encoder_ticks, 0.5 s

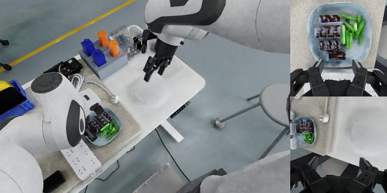R joints -12 -2 -2 -130 25 114 -84, 467 -286 201, -8 42 -90, 17 -89 -43, 85. L joints -15 7 -10 -134 0 141 14, 462 26 108, -1 -2 -100, -99 -10 1, 59. Camera 143 0 781, 40 -30 -86, -59 -80 1
1906,2021,2025,568,2334,3347,1093,85,1878,2128,1933,521,2047,3655,2208,59

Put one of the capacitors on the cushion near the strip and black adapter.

1907,2020,2026,567,2330,3347,1107,85,1872,2148,1932,543,2077,3650,2170,59
